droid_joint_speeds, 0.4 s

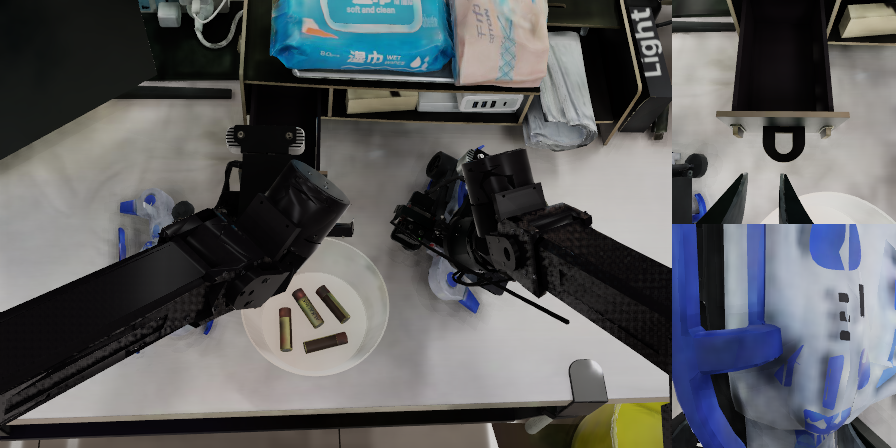R joints 15 100 56 -17 -8 41, 377 -172 31, 40 26 -88, -32 -86 -40, 75. L joints -48 108 81 -28 -31 -34, 386 16 118, 69 -3 -72, -5 -100 -1, 20. Camera -5 -2 849, 45 -6 -89, -4 -100 5

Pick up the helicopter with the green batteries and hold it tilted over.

[0.00, 0.00, 0.01, -0.01, -0.01, 0.00, 0.70, 0.00, 0.00, 0.00, 0.00, 0.00, 0.00, 0.77]
